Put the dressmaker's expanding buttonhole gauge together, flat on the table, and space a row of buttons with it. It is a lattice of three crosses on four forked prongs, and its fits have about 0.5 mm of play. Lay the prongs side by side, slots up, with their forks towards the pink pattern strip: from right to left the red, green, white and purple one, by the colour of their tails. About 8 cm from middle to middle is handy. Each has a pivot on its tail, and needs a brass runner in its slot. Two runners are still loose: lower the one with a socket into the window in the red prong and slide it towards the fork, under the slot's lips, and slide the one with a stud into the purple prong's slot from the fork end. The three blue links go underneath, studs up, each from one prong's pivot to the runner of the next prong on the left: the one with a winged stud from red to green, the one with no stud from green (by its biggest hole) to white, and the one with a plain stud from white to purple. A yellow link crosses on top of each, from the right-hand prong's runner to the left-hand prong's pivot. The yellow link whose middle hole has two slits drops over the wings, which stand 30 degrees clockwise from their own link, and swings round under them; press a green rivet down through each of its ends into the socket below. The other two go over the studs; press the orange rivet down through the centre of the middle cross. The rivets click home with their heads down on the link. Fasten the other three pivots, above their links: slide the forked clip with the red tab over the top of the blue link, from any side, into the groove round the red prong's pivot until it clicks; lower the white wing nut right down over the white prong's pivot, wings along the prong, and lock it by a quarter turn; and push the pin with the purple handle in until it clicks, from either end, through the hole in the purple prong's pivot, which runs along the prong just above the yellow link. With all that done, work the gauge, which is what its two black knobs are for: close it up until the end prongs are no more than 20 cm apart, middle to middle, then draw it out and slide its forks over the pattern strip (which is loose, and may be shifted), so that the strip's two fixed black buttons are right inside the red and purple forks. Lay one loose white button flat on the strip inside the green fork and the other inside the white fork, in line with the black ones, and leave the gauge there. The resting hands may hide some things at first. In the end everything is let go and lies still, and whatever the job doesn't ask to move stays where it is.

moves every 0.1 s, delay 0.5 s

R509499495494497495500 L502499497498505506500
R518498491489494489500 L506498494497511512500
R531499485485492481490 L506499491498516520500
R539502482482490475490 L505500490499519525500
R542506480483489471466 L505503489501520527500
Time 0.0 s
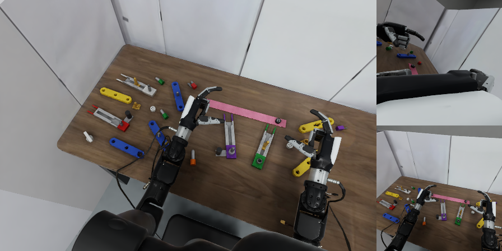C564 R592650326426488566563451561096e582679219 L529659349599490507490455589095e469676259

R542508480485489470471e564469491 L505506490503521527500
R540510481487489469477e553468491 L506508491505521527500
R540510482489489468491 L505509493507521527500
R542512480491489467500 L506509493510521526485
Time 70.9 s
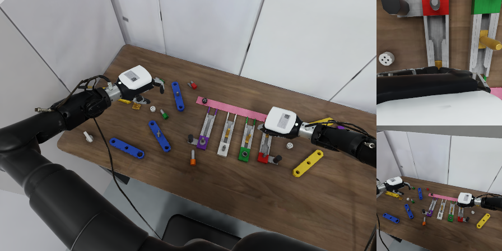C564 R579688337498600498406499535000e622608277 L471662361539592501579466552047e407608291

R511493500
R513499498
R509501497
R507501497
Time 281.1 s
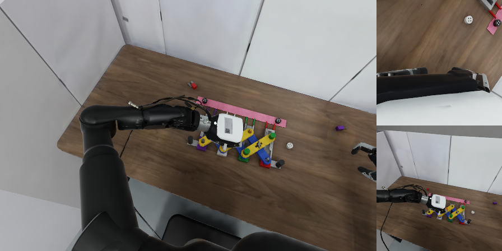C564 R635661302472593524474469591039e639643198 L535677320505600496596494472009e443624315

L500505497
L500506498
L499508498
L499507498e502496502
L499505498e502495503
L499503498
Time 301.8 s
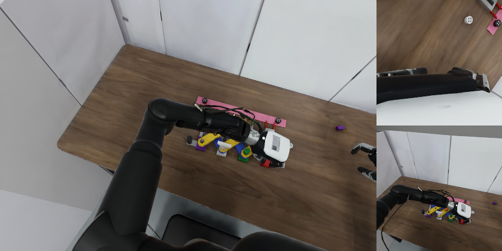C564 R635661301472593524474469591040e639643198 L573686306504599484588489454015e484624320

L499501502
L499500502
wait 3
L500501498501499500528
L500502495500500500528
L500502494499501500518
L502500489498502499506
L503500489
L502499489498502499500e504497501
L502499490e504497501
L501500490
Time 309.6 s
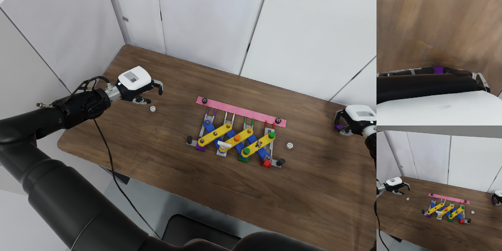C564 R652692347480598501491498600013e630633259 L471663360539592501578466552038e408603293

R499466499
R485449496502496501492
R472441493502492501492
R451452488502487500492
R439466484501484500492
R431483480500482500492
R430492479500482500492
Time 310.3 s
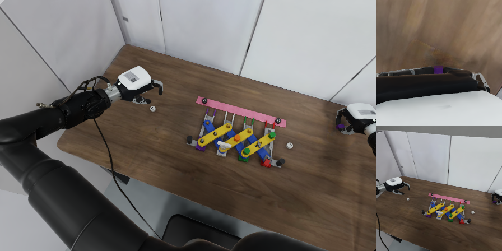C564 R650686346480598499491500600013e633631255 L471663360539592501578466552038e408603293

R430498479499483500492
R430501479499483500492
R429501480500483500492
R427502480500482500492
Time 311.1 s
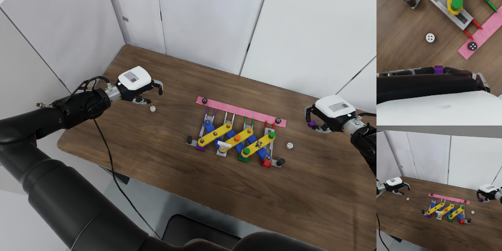C564 R606667336481598493455498589013e640629246 L471663360539592501578466552038e408603293

R428498481500482501492
R428499480500482500492
R429499481500482500492e463515526
R428499480500482500492e459515526
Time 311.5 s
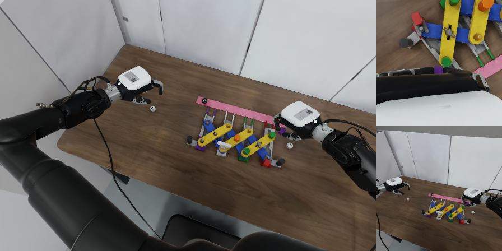C564 R580669329483598488436499577013e635633251 L471663360539592501578466552038e408603293

R428500480500483501492
R430500482500483500492
R431508482500483500492
R433515483500483500492
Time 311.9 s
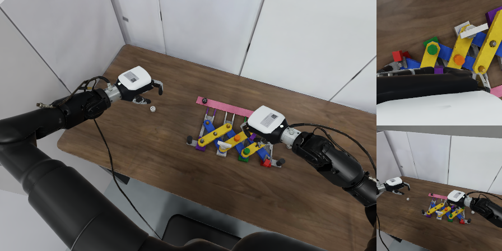C564 R556669324486598485423499563013e627637259 L471663360539592501578466552038e408603293

R454524487500488500492
R475530492500494499492
R493524498
R498516498
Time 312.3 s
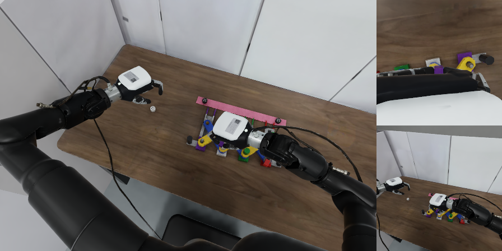C564 R526669317489598482410498543013e610642270 L471663360539592501578466552038e408603293

R498508498
R498505498
R499504499
R499502499
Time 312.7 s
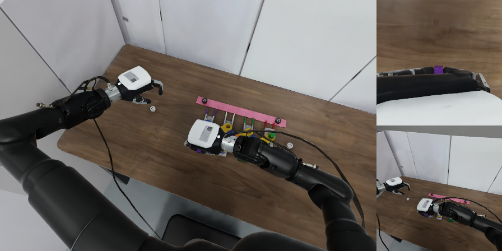C564 R511677314492598482405498530013e598645274 L471663360539592501578466552038e408603293

hold
hold
hold
hold
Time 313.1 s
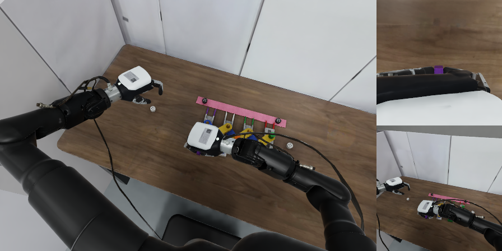C564 R511680314493598481405499531013e597647273 L471663360539592501578466552038e408603293

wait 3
R500502500
R500503501
R501504501
R501504501
R501504501
R501504501
R501503501
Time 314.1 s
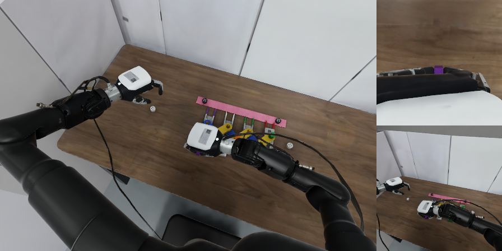C564 R510681314492598481405498530013e597647273 L471663360539592501578466552038e408603293

R501502500
hold
hold
R501502500
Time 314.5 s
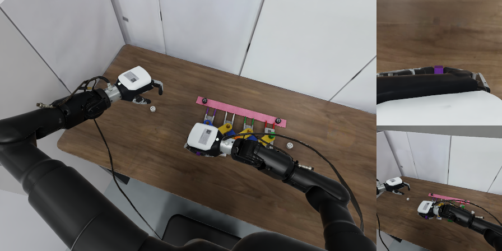C564 R511682314492598481405498530013e597647273 L471663360539592501578466552038e408603293

R501502500
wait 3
R502501502
R503500504
R503500505499500500492
R502499506
R502499507
R502499507
R503499507
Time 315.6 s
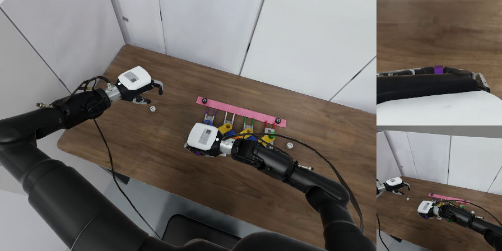C564 R510682315492598481404498529013e597647273 L471663360539592501578466552038e408603293

R503499506
R502499505
R502500504
R502500503
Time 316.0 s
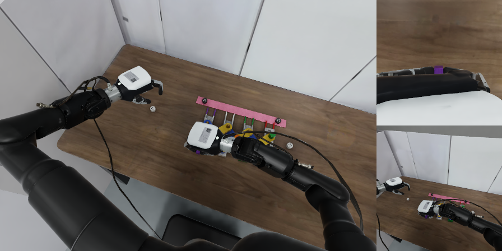C564 R511682316492598481404497529013e597647274 L471663360539592501578466552038e408603293

R502499503
R501499502
R501500502
hold
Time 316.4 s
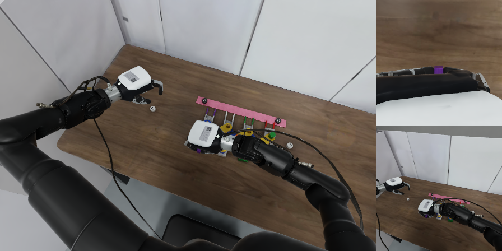C564 R511682317492598480404498529013e597646274 L471663360539592501578466552038e408603293

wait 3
R501500502
R501499504
R502500505
R502500506
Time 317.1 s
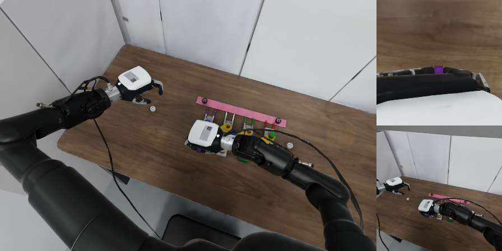C564 R511682317492598480404498529013e597646274 L471663360539592501578466552038e408603293

R502500506
R502500506
R502500506e503491506
R502500506e503490506
R505501507
R505501506
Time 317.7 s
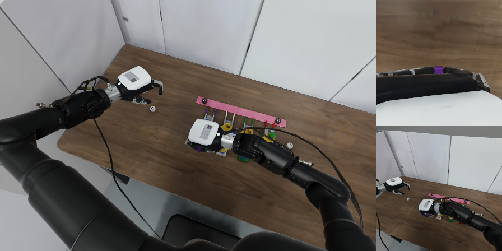C564 R511682318491598480404498529013e596645275 L471663360539592501578466552038e408603293

R505501504501501500492
R504500502
R504500502e504495502
R503500502e504495502
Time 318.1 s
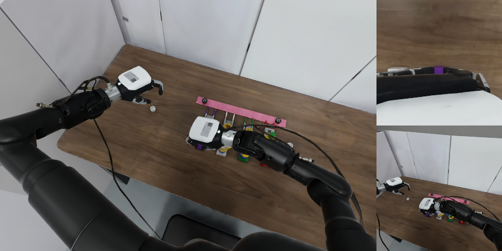C564 R512682320491598480404498529013e597643276 L471663360539592501578466552038e408603293

R503500502
R503500502
R503500501
R503500502
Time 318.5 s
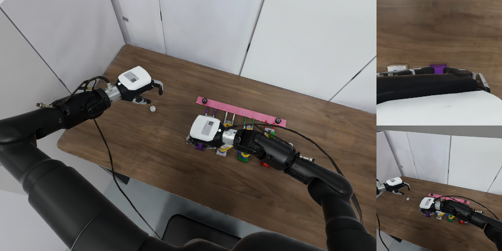C564 R512682321491598480404497529013e597642277 L471663360539592501578466552038e408603293

R503500501
R502500501
hold
hold
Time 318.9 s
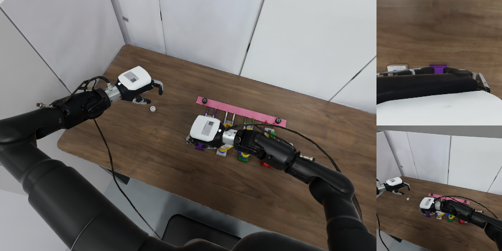C564 R512682321491598480404497529013e597642277 L471663360539592501578466552039e408603293

hold
R499500498500500499528
R497501496500499499528
R497501496500499499517
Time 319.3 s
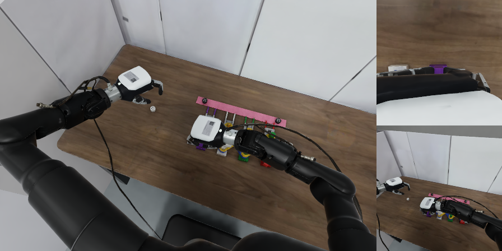C564 R513682322491598480404497529013e598641277 L471663360539592501578466552039e408603293

R494498494500498501506
R493497495
R493497495
R493497495
R493497495
R494498496
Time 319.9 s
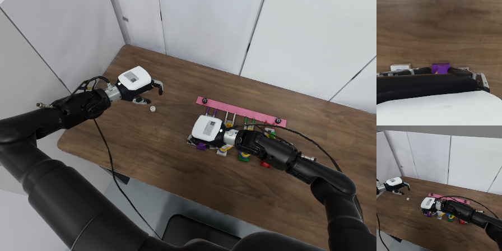C564 R515683322493598480405499531027e598641277 L471663360539592501578466552039e408603293

R495498497
R496499497
R497499498
hold
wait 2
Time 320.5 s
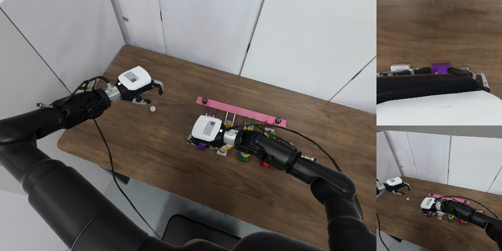C564 R514683322493598480405499531028e598641277 L471663360539592501578466552039e408603293

hold
R501496500
R501491501
R502478500
R503466502
R525466500503508500506
R547472498505514499506
R563485494504517498509
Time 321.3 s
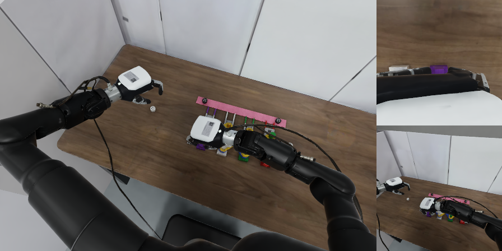C564 R513682321492598480405499530028e598641277 L471663360539592501578466552039e408603293

R566496490503518498508
R566501488503518498506e542517458 L512499491500500503500
R565502487503518498505e537521454 L524497482500501506500
R564502487502519499505 L539508469499503509496
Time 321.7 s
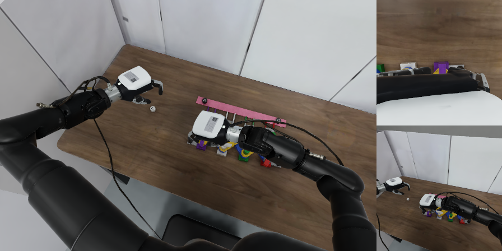C564 R515672320492598481405498532029e601637278 L471663360539592501578466552039e408603293

R565502487501519498500 L545519464499503511500
R566503487501519497500e527513452 L548526460498503511495
R566504488502519497500e521516449 L551528458498504510500
R563513488501519498500 L551527457498504510500
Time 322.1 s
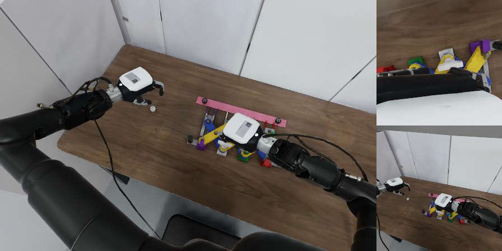C564 R541668317492599491416499555033e619639265 L472663358536593501579469553039e408603293

R563522488501518497500 L551527456498504510500
R545528491500513498500e503519456 L545518460496501504500
R526531493499508499500e491526465 L536514463494499502500
R509525495498504501500 L523508477496499500500
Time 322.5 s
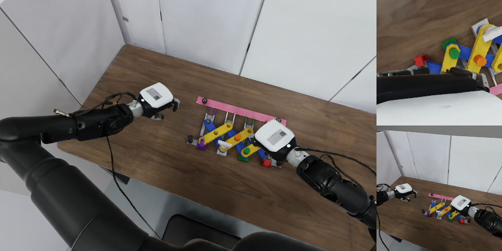C564 R565668313494600496433499574033e630643248 L485671346520598501584483552039e410608295

R503517496 L512506491
R502509499e489514491 L503506499e506520486
R502505501e487515492 L500507499e505521484
R501505499 L502506497
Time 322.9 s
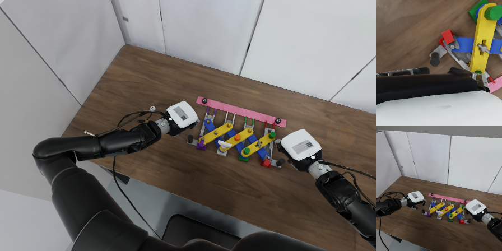C564 R585674309498600500448499585033e634648231 L500679333503600501588497548038e417631293

R502504498 L501504497
R503502500
R502501500
R502501500
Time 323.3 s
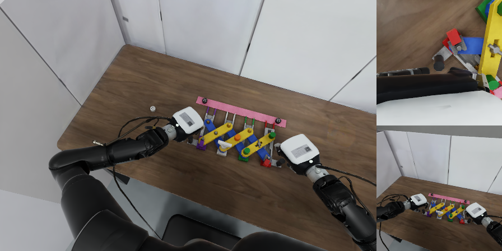C564 R586680309497600499449499586034e630654226 L504680330503600501587497549038e421641289

hold
hold
hold
R500506500 L501505500
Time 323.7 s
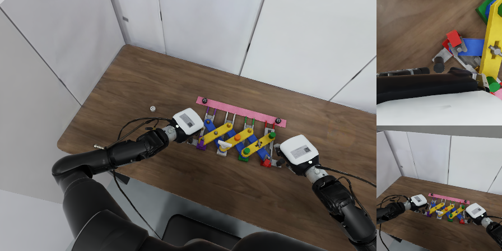C564 R585681308496600499449499586034e628656225 L504681329504600499587497549038e422644287

R500510500 L501509500
R498509499 L501508500
R498508499e492509495 L501507499e506518485
R497507499e491510495 L501507499e508521482
R498506499 L501507497
R499505500 L501508497
R499506501 L500507500e506512489
R499504501 L500505500e507513488
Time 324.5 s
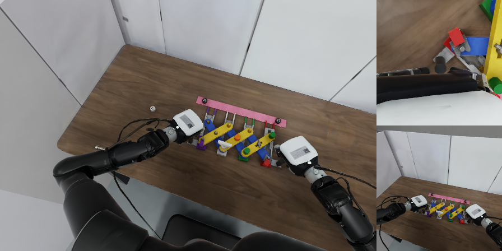C564 R586684308497600498450500587034e627657224 L504684330503600500587497549038e423646286

R499504500 L501504499
R499503500 L501504499
R498502500 L500503500
R498501500 Le502504496
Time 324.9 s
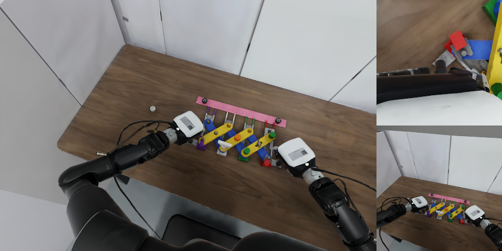C564 R586686308497600498450500587034e625659222 L504686329503600500587497549038e425651281

R498500501500499500469 L501500500500501499473e502504496
R498500501500499500469 L501500500500500499473
R498500500500499500487e497503499 L500500500500500500492
R499500500500499500492e497503498 L500500500500500500494
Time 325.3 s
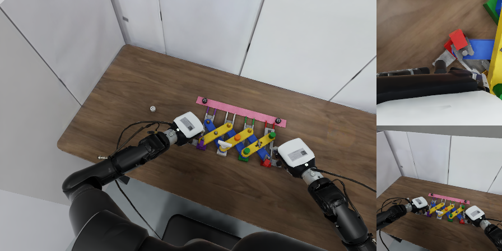C564 R586687308497600499450500587034e625660222 L504688329504600499587497549038e426654279

R499499500500500500492 L500500500500500500494
R499499500500500500492 L500500500500500500494
hold
hold
